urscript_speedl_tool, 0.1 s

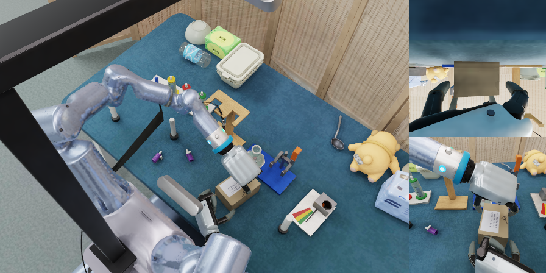R 52 1152 442, 64 34 69, -74 0 68, 92, tips 5 47 132, 6 155 139, -7 87 84, -25 86 81, -44 91 80. L 112 1110 493, 7 100 5, 61 0 -79, 76, tips -1 48 137, -1 142 146, 11 83 87, 29 84 82, 48 90 80. Camera 1196, 0 86 51, 100 0 0

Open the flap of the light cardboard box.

speedl(in_tool([-0.013, -0.010, 0.035, 0.00, 0.00, 0.00]), a=5) # right
rq_move(3) # right
set_thumb([0.000, 0.000, 0.000]) # right
set_index([0.000, 0.000, 0.000]) # right
set_middle([0.000, 0.000, 0.000]) # right
set_ring([0.000, 0.000, 0.000]) # right
set_little([0.000, 0.000, 0.000]) # right
speedl(in_tool([0.009, -0.007, 0.036, 0.01, 0.00, 0.03]), a=5) # left
rq_move(0) # left
set_thumb([-0.001, -0.014, -0.002]) # left
set_index([-0.002, 0.016, -0.003]) # left
set_middle([0.000, 0.000, 0.000]) # left
set_ring([0.000, 0.000, 0.000]) # left
set_little([0.000, 0.000, 0.000]) # left
